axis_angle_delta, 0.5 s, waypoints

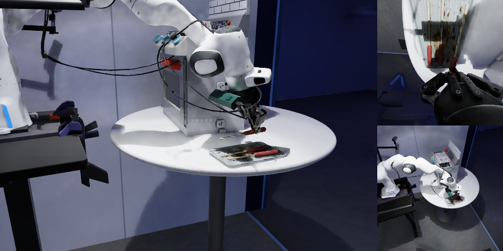R 734 -346 69, 38 2 -93, 1 100 3, 12. Camera 134 -1094 367, 41 86 -29, 90 -43 0

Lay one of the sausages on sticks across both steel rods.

position: -5.2 4.1 17.7; rotation: 0.87 -0.50 0.04 1.0; gripper: 1.3
